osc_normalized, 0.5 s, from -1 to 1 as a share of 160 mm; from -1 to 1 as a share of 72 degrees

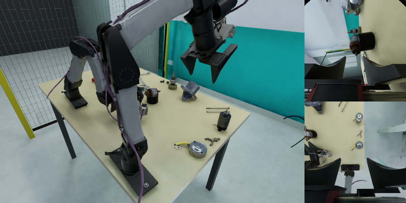R 274 -355 318, 48 -1 -88, 1 -100 2, 87. L 289 16 77, 99 -3 -11, -11 10 -99, 57. Camera -177 -644 529, 53 66 -53, 78 -63 0

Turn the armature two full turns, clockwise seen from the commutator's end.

[0.000, 0.000, 0.000, 0.000, 0.000, 0.000, -0.99, -0.009, 0.007, 0.005, -0.654, 0.041, 0.090, -0.30]
